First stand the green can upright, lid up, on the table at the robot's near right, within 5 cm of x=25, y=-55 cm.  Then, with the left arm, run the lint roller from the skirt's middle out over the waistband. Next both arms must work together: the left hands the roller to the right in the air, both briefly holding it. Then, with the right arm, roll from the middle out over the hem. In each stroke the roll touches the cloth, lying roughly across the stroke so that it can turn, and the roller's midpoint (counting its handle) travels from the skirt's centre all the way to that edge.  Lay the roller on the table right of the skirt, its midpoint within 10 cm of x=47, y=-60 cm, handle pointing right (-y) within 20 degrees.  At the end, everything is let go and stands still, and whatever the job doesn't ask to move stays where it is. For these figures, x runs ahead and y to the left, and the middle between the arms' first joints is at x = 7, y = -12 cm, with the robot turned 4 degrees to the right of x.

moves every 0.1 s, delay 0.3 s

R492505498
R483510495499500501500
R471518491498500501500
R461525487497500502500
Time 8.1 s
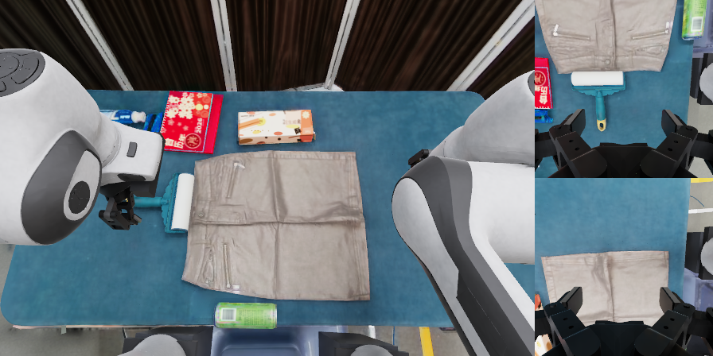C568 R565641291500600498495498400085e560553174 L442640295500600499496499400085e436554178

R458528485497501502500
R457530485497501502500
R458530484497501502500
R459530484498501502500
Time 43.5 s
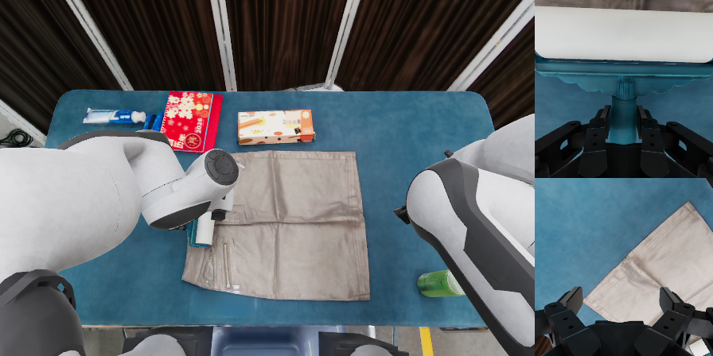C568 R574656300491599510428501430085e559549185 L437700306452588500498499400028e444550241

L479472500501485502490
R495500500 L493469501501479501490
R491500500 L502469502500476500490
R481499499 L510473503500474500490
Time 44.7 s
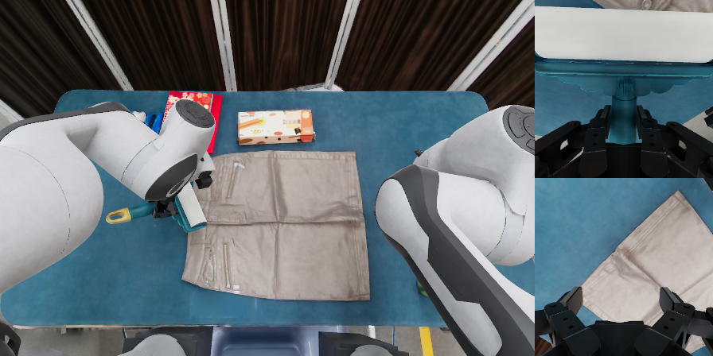C568 R561656300493599509429501430085e559549184 L434683303457586473553500415028e441548234

R450495493 L528503507498471502490
R450495493 L529503507498471501490
R450495494 L530503507498470501490
R450495495 L530502506498470501490
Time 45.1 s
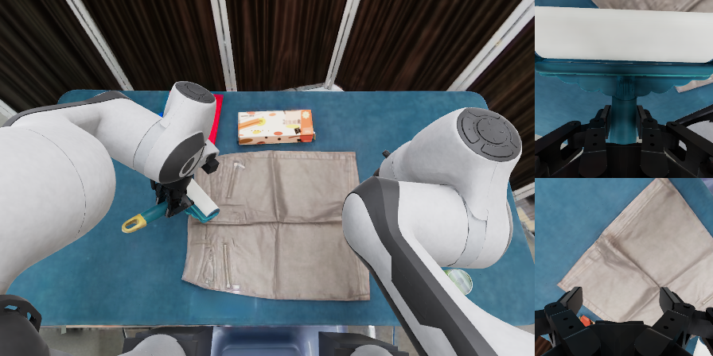C568 R546656299492599509428501430085e558550182 L441682302468586461577500436028e443549238

R450494496 L529502506498470502490
R449493498 L529502506498470501490
R448492500 L529502506498470501490
R447493501 L528501506497470501490
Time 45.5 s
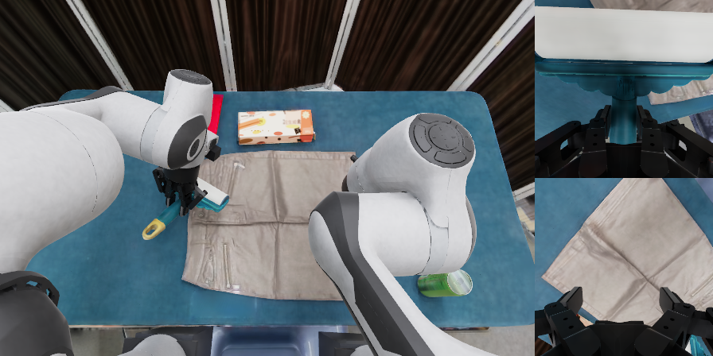C568 R535656297492599509428501431085e558550181 L448682302479586454590500457028e444550241

R446494501 L527501507497470501490
R445495502500499503500 L527501507497470501490
R445496502500499503500 L526501507498470500490
R444497502500500503500 L526501507498470500490
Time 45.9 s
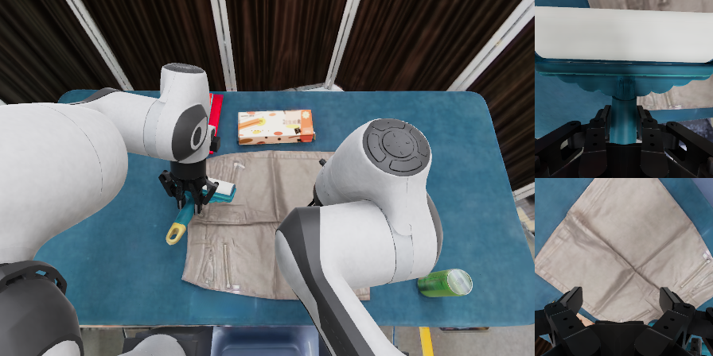C568 R521654295493599510428502431085e557550182 L457681302494586450599500488028e444550242

R444497502500500504500 L526500507498470500490
R443499501500500504500 L526500508498470500490
R443500501500500504500 L527500508499470500490
R446508501500500503500 L527500508500469500490
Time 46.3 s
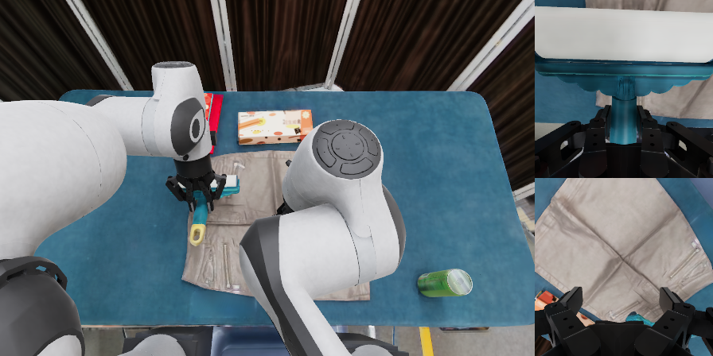C568 R510654294493599510428502430085e556549185 L463681302506586449599500512028e444550242

R449515502499500503500 L526500506500469500490
R459526504499500503500 L525500504500470500490
R469531506499499503500 L524499502501472500490
R478527507 L519499502501477500490
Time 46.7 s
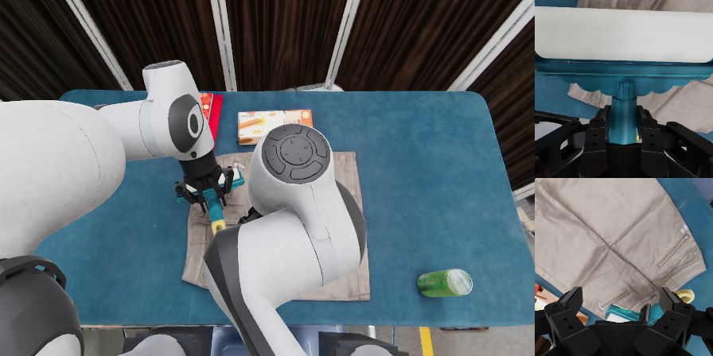C568 R496656294492599511428502431085e554548191 L472680303522585452591500542028e444550241

R485525507 L517498502501481500490
R488521507 L515498502501485500490
R490517507 L514499502501487500490
R491515506 L513500502501488500490
